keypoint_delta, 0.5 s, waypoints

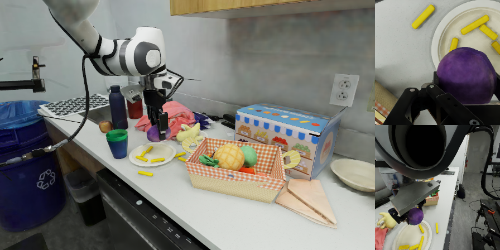R -112 326 713, 0 100 -1, -46 1 89, 69. Camera 432, -1 38 92, 100 3 0

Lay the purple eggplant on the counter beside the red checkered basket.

R506506425481501535518500465
